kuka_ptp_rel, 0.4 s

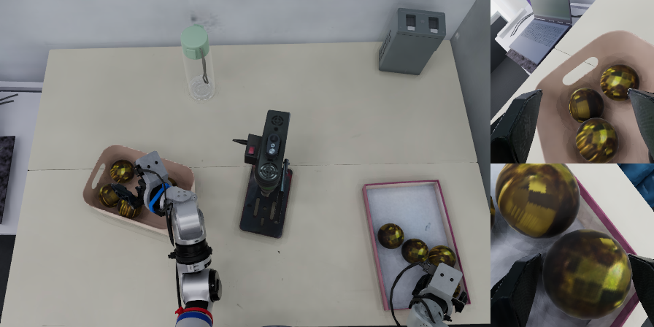R joints 18 -52 -13 -17 69 38 -48, 209 -403 30, 49 -60 -63, -53 -78 33, 68. L joints -62 9 22 14 18 75 38, 400 317 150, 46 78 -42, 65 -62 -44, 67. Camera 55 58 1079, 39 0 -92, 3 -100 1

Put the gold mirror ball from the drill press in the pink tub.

R: PTP_REL {A1 -0.19, A2 -0.04, A3 0.01, A4 0.14, A5 -0.05, A6 -0.07, A7 0.11}
R: GRIP(48.4)
L: PTP_REL {A1 0.14, A2 -0.08, A3 0.03, A4 -0.18, A5 0.11, A6 -0.09, A7 -0.07}
L: GRIP(81.2)
